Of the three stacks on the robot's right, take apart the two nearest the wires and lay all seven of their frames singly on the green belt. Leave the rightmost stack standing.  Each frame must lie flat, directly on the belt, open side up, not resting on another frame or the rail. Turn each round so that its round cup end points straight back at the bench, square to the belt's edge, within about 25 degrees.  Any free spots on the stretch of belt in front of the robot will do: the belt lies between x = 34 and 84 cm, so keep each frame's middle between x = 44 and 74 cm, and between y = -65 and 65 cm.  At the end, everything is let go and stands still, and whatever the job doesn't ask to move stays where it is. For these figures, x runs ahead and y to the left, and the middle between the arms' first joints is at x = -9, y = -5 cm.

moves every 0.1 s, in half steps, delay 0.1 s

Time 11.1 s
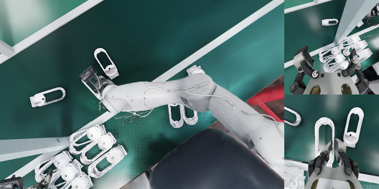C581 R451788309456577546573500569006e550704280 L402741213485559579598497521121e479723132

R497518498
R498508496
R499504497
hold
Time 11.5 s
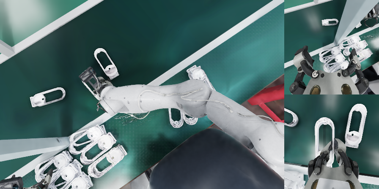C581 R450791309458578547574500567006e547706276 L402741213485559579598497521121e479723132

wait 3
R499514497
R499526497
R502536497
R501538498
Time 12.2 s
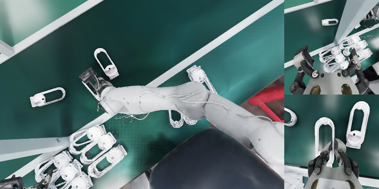C581 R450794308457578547574501567006e546707273 L402741213485559579598497521121e479723132

R503530499
R502520497
R501510498500500500514
R501506498500500500513
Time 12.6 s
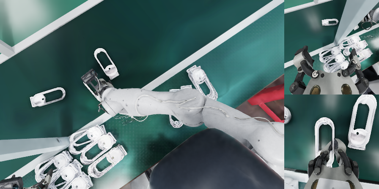C581 R450799308458578546575501567006e544708268 L402741213485559579598497521121e479723132

R500502500500500500510
hold
hold
hold
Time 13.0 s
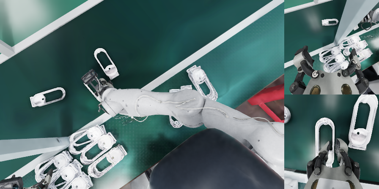C581 R450799308458578546575501567017e544708268 L402741213485559579598497521121e479723132

hold
R500488500
R500476500
R499444504
R500420507
R498404506501496503500
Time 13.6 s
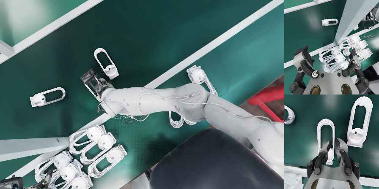C581 R450793307458578546575500566017e547706274 L402741213485559579598497521121e479723132

R502402504502494501500
R524424496502476501500
R544446488502458501500
R589476481501434498505e627466590
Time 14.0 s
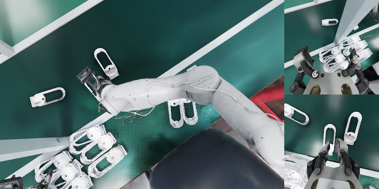C581 R452777305452578540566502575017e556699288 L402741213485559579598497521121e479723132

R610490474501416498505e647460582
R636502472501406496500
R643502471502400497500
R643500474504398498500
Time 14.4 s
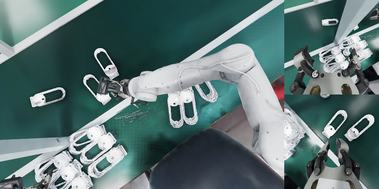C581 R472775294437578502506502600021e581691302 L402741213485559579598497521121e479723132

R641500475504400498500e588464512
R636498472504400498500e562478504
R632498469501402498500
R631504468504400498506
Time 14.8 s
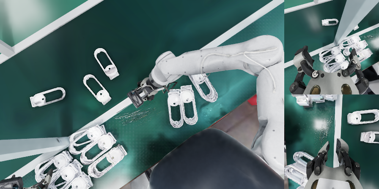C581 R500775285454578459434501575021e596683305 L402741213485559579598497521121e479723132

R630508466504400498506
R617514464501408498500
R612522463501410498500
R591530471502428497500e447464508
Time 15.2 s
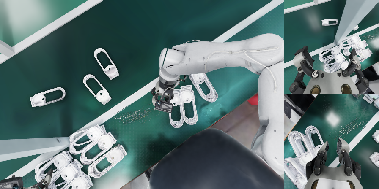C581 R523777277487579441402499520027e596681306 L402741213485559579598497521121e479723132

R567532482502448497500e443466506
R534522496502474497500
R509512501501492498500
R501506503
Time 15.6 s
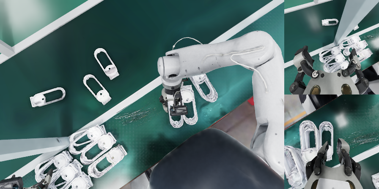C581 R534782273507580440401501490027e589676307 L402741213485559579598497521121e479723132

Re490490501
Re490490501
R499500504
R498498503
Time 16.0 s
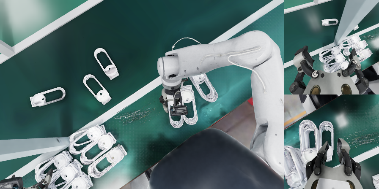C581 R534782273507580440401501489027e587676307 L402741213485559579598497521121e479723132

hold
hold
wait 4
R503502492
R503504485500502500500
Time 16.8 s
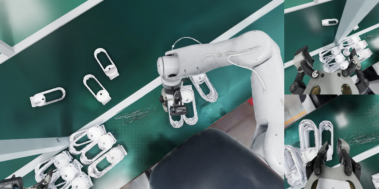C581 R534782274507580440401501489027e587675307 L402741213485559579598497521121e479723132

R503518485
R503532488e476506496
R502544494e464510496
R504550501
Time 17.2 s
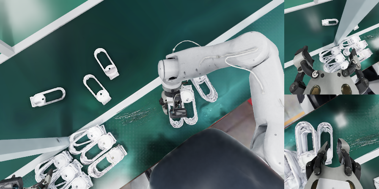C581 R534786271506580440400500491027e585677306 L402741213485559579598497521121e479723132

R502538501
R505526496
R501512498500500500492
R503508499500500500492e487494498
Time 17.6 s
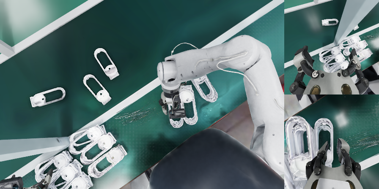C581 R534793271506580440400500490026e582680306 L402741213485559579598497521121e479723132

R503504499500500500485e487492498
R502502504501498498487
R499500502500500500489
R499500502500500500492
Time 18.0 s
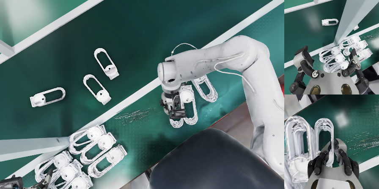C581 R535793271506580440400500490008e580679305 L402741213485559579598497521121e479723132

R500500500500500500494
R501500498500500500495
R500500500500500500495
R500488500
R500474500
R499444502500502500495
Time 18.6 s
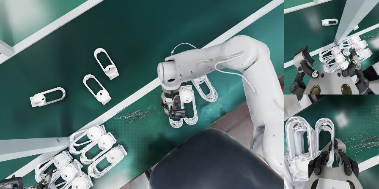C581 R535792271506580440400501490006e581678306 L402741213485559579598497521121e479723132

R497422505500506500495
R480408523501524503495
R469404540501540503495e556432506
R456418564502568501495e568444502
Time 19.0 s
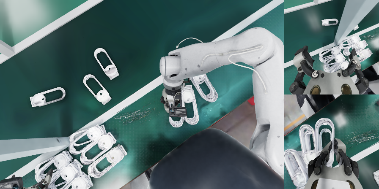C581 R533777273500579439400501502006e588669307 L402741213485559579598497521121e479723132

R447434580503586499495
R445462591500598500495
R439480594501604503495
R442496596499606502495
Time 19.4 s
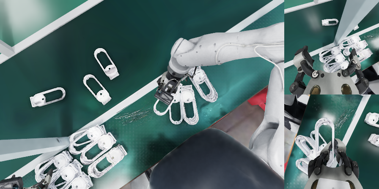C581 R520766290463580452421501561006e602663307 L402741213485559579598497521121e479723132

R443498592499604502495
R444498590500604500495e528532494
R444498583497604501495e511544498
R441500579496604502495
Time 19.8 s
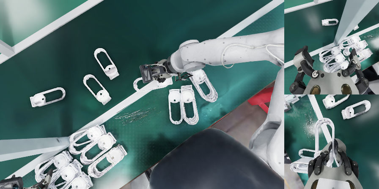C581 R508766312440580494488499599006e607666306 L402741213485559579598497521121e479723132

R440506578496602502495
R436516568499594502495
R437526567499590502495
R447542549499570502495e414590485
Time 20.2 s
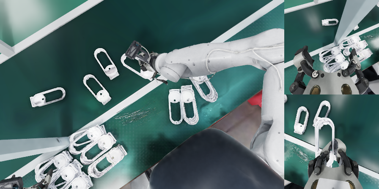C581 R498767331451579537560500580006e598676306 L402741213485559579598497521121e479723132

R456550534499552502495e425588475
R477562514497532501495
R484562502497514501495
R495562497
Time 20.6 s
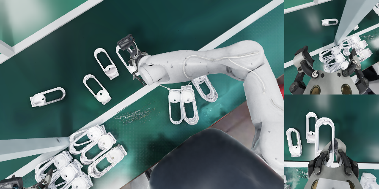C581 R491777338465578551582500557006e584690303 L402741213485559579598497521121e479723132

R499562497
R499554497
R501544498
R499530497
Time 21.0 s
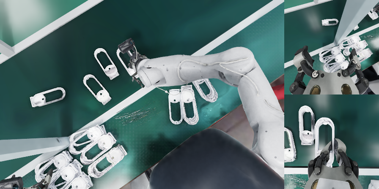C581 R491787338465579551583501556006e581696300 L402741213485559579598497521121e479723132

R499520497
R499510497
hold
hold
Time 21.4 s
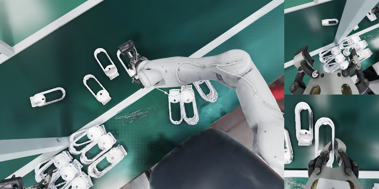C581 R491791338466579551583501555006e580698299 L402741213485559579598497521121e479723132

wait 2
R500512500
R500524500
R501536498
R499540497
